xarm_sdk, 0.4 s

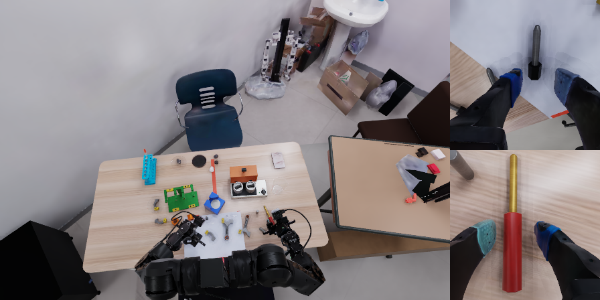R 230 -278 23, 64 16 -75, 25 -97 1, 36. L 180 132 12, -7 5 -100, -63 -78 0, 30. Camera -42 -37 1251, 50 -3 -87, -11 -99 -2
right.set_servo_cartesian([229.6, -278.3, 22.8, 179.4, -41.2, 14.9])
right.set_gripper_position(329)
left.set_servo_cartesian([179.7, 131.6, 12.4, 179.9, 4.9, -39.0])
left.set_gripper_position(266)

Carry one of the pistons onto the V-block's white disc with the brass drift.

right.set_servo_cartesian([233.3, -273.9, 14.2, 180.2, -41.2, 14.7])
right.set_gripper_position(328)
left.set_servo_cartesian([179.0, 133.1, 10.7, 180.1, 4.8, -38.8])
left.set_gripper_position(264)
